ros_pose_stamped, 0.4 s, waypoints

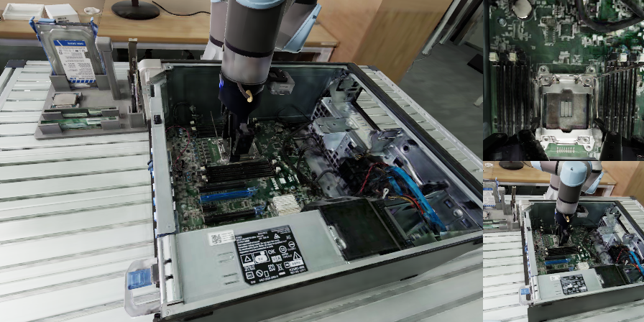R 335 -69 38, -1 0 -100, 100 -1 -1, 60. Camera 692 -204 410, -62 28 -73, 26 95 15
pose: {position: {x: 0.3354, y: -0.0693, z: 0.0380}, orientation: {x: -0.711, y: -0.704, z: 0.001, w: 0.002}}
gripper: {position: 0.0604}

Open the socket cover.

pose: {position: {x: 0.3354, y: -0.0693, z: 0.0411}, orientation: {x: -0.711, y: -0.703, z: 0.002, w: 0.003}}
gripper: {position: 0.0504}
